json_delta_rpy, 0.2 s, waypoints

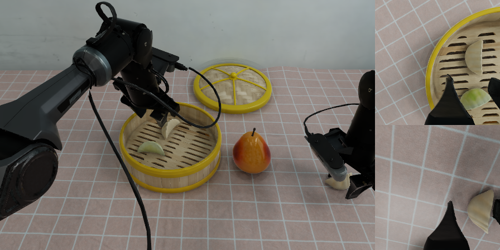R 385 -295 25, -5 0 -100, 97 22 -5, 53. L 514 86 92, 28 -8 -96, -52 -85 -8, 49. Camera 5 12 532, 74 0 -68, -1 -100 -1

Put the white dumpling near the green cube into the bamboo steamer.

{"right": {"position": {"x": 6.1, "y": 0.1, "z": -12.6}, "rotation": {"roll": -0.1, "pitch": -1.5, "yaw": 0.0}, "grip": 0.48}, "left": {"position": {"x": -24.4, "y": 58.6, "z": 24.1}, "rotation": {"roll": 4.6, "pitch": 1.6, "yaw": -8.9}, "grip": 0.54}}
